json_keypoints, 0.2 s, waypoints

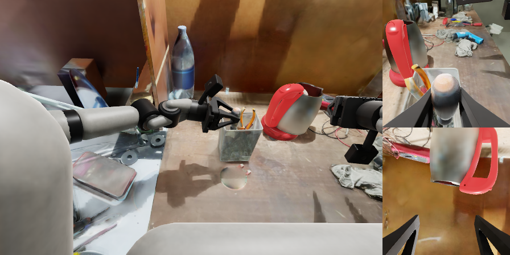R 431 -326 258, 82 -17 -54, 17 98 -6, 62. L 465 -63 200, 4 -98 -21, -100 -4 -1, 27. Base. Camera 66 61 567, 70 0 -72, 0 -100 0
{"right": {"points": [331.8, -305.5, 322.5, 423.7, -366.5, 260.0, 437.4, -285.9, 255.1]}, "left": {"points": [460.7, 53.8, 225.5, 441.6, -64.2, 199.8, 488.5, -62.5, 200.2]}, "base": [0.0, 0.0, 0.000]}

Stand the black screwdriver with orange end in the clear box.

{"right": {"points": [331.8, -305.4, 322.5, 423.6, -366.9, 260.1, 437.6, -285.5, 255.2]}, "left": {"points": [461.5, 53.5, 225.7, 436.5, -64.8, 200.0, 495.8, -62.6, 200.7]}}
